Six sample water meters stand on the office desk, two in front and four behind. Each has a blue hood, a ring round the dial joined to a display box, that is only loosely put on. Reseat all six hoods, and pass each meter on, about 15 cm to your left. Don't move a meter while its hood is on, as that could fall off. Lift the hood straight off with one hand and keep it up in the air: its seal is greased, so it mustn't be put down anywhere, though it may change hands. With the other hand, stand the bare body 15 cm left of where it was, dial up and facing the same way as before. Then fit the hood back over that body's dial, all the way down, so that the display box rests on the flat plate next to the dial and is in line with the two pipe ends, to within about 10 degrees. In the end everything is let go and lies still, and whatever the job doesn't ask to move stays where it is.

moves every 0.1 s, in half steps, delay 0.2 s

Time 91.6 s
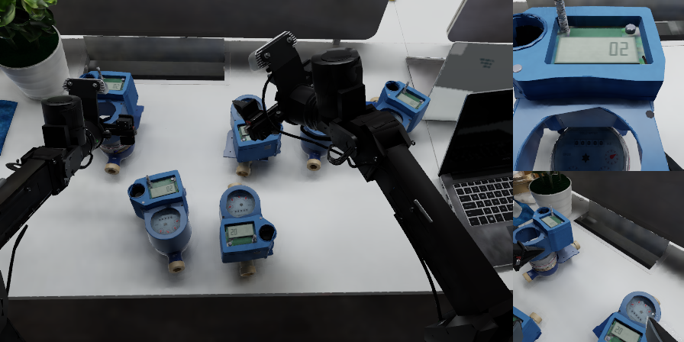C560 R503637365436546562571503571080 L429686385503558581600500495087

L500508514
L499508509
L498508506
L500508504
L500514500
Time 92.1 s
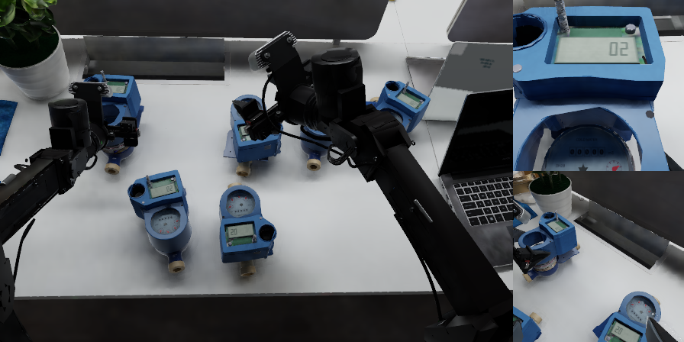C560 R503637365436546562571503571080 L429689388503557582600500495087

L500512500
L500504500
hold
L501496503
hold
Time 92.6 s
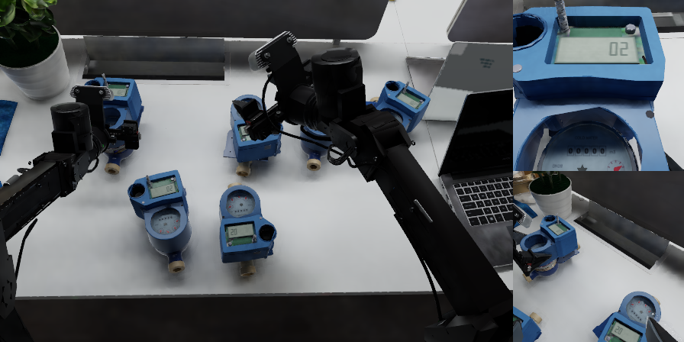C560 R503637365436546562571503571080 L429692387503557582600500495087

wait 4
L500502500499500502490
L500508500
L500514500
L500516500
L499518502
L499520502
L500522500
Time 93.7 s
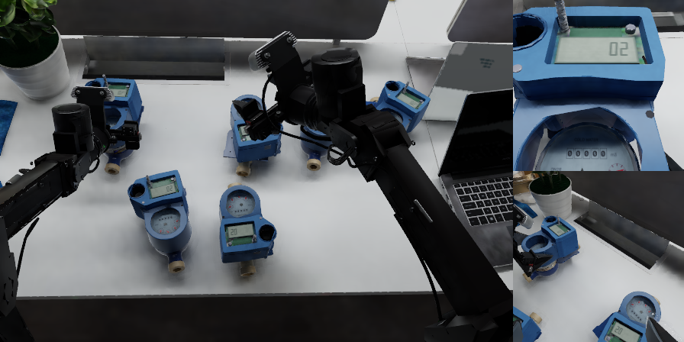C560 R503637365436546562571503571081 L429693388503557582600501496087

L501524498
L499524497
L498522496
L499514494497500501514
L499508497
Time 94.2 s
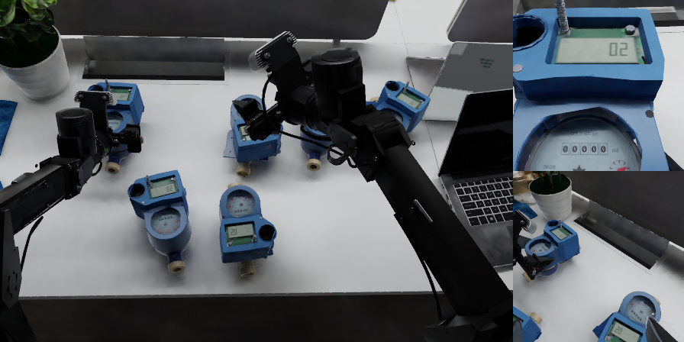C560 R503637365436546562571503571081 L429697389503557582600501496087

L500508496
L500512493
L499516490493500500500
L498508477493500500500
L498498466494500501500
